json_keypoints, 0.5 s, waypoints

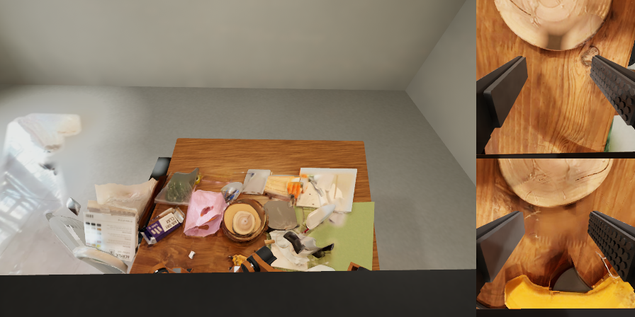R 225 32 44, 1 20 -98, 100 0 1, 58. L 221 179 40, 0 -19 -98, -100 0 0, 60. Base. Camera 57 1 1116, 62 -1 -78, -1 -100 0
{"right": {"points": [223.7, 7.1, 161.2, 185.3, 31.6, 43.5, 263.8, 31.5, 44.0]}, "left": {"points": [220.6, 202.3, 157.5, 180.9, 179.3, 39.6, 260.5, 179.0, 39.8]}, "base": [0.0, 0.0, 0.000]}

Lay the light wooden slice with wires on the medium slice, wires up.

{"right": {"points": [225.3, 7.1, 128.6, 186.4, 31.3, 10.7, 266.1, 31.4, 11.4]}, "left": {"points": [222.7, 201.7, 126.1, 182.7, 178.6, 8.4, 262.7, 178.5, 8.4]}, "base": [-0.2, 0.2, 0.000]}
